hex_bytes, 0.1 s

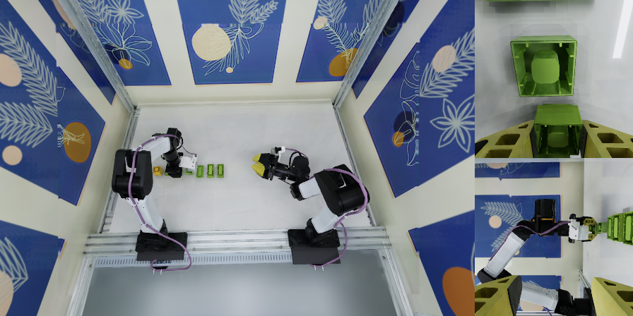R 58 801 446, -94 1 33, 0 100 -2, 54. L -289 942 477, -1 100 -3, 0 -3 -100, 31. Camera 965, -1 86 51, 100 1 0

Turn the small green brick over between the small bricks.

8008008008008008006C67F88097FA800800800FFF
